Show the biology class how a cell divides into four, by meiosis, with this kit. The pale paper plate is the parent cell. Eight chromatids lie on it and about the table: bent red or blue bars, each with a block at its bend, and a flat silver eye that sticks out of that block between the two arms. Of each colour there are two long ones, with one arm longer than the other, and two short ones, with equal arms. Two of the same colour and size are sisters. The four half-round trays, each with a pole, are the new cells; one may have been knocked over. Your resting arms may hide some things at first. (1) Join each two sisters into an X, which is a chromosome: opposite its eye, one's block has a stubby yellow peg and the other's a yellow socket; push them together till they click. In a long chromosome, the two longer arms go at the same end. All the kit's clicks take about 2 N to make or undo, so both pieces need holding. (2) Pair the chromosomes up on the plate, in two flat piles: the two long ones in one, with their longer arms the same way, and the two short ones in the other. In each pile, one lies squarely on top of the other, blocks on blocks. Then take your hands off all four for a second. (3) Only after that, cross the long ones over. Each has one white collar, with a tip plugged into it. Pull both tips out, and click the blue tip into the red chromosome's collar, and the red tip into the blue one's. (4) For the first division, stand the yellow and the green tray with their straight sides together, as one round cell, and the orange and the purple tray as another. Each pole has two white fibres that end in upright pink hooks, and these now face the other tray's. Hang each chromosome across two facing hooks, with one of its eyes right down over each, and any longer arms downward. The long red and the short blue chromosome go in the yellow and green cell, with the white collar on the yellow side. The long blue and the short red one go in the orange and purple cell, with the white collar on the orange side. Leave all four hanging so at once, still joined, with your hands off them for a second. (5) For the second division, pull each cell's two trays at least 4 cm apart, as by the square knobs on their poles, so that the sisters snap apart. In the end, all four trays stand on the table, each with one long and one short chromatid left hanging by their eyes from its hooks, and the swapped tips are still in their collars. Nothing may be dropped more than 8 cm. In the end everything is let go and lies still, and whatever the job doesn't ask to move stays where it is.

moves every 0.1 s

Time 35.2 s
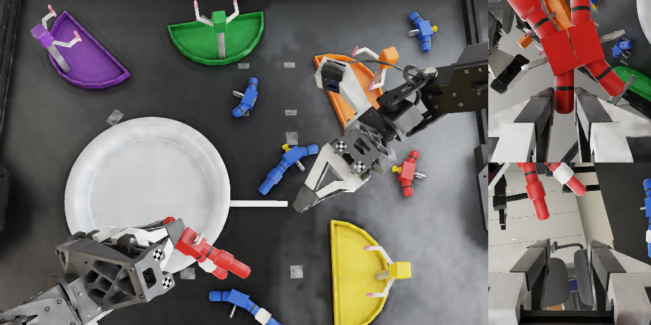C573 R518660283424528442522596517028 L482650276563558551425564519014

R526515526505517483500 L504506520492514514490
R525518525505517483500 L504509518492514514490
R524523523505517483500 L504512515492514514490
R522527523506517483500 L503514513492514514490
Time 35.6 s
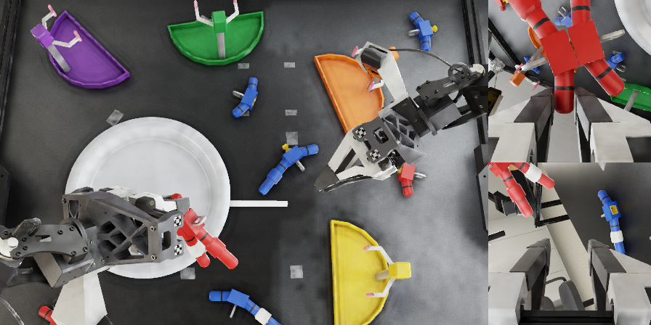C573 R526664291421545459542589517028 L483653283558573536419549531014

R520531521506516482500 L503517511491513515490
R519534519505516482500 L503517509491513514490
R517536515505515483500 L504517507491513514490
R515537512505515483500 L507518504491513513490
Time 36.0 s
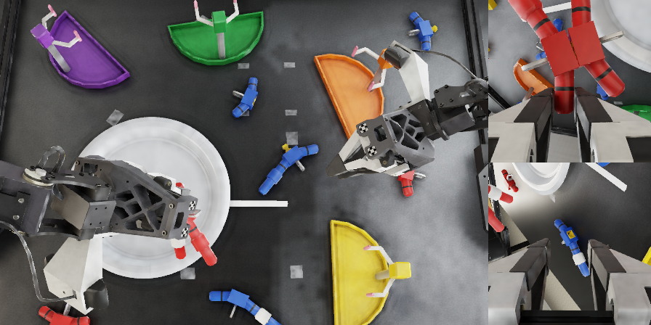C573 R532673297424562478561579511028 L482660287547586521417535544014

R512532509505512485500 L507519503491512514490
R510529508504510487500 L507520503491512514490
R507521506503506491500 L506520502491512514490
R505515504501503494500 L506519501491512514490
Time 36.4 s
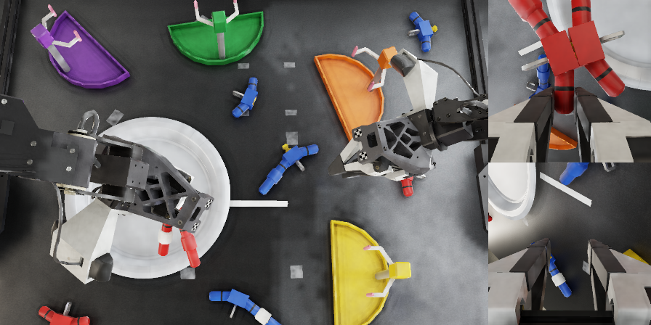C573 R534678299429570488569572508028 L483668288532595507421522557014

R504512502501502496500 L506520501492513514490
R504510502500501497500 L505520500492513515490
R504510501500500497500 L505521500492513515490
R504510502500500496500 L505520501492513515490
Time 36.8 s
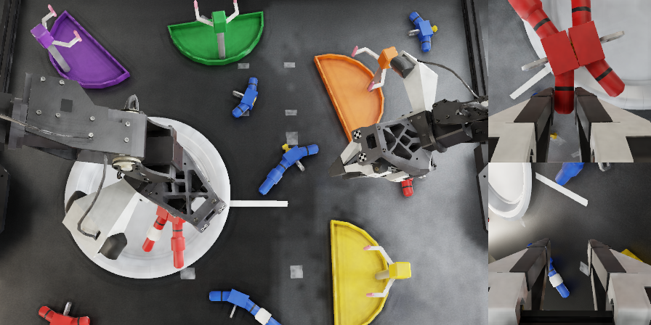C573 R534680299430571488570571507028 L483675289513599496430512570014

R503507502501501497500 L504520501493513515490
R502504502 L504520502493513515490
R501503501 L504520501493513515490
L503520501493513515490
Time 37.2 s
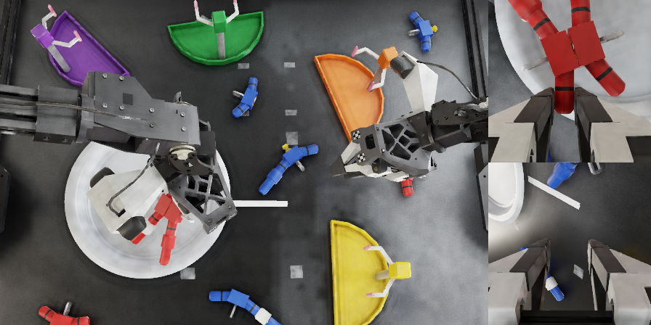C573 R535681299431572489572569507028 L483683289492599490442504581014

L503520501493513515490
L503520501493513515490
L503519501493514515490
L504519501493514515490
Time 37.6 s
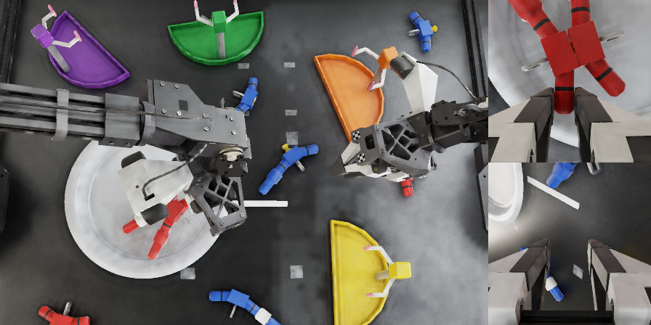C573 R535681299432572489572569507028 L482691290470594487458499591014

L502518501493512513490
L502516501494510511490
L503512502496507508490
L503510501497504504490
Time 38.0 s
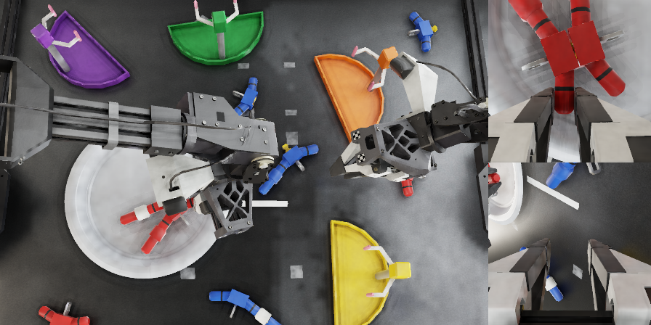C573 R535681299432572489572569507028 L482697290456589487469499595014

L502509500
L503507500
L504508500
L503507500
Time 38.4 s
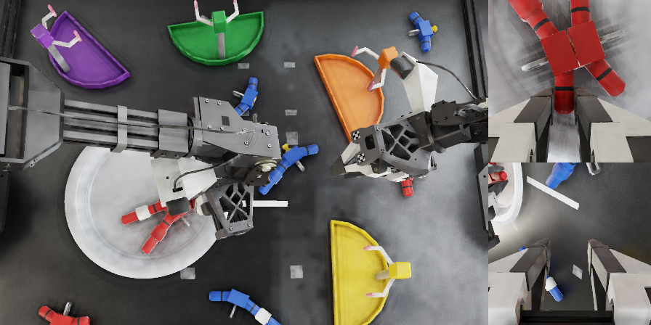C573 R535681299432572489572569507028 L482699290455588487470499596014

L503505500
L502504500
L503502500
L502501500
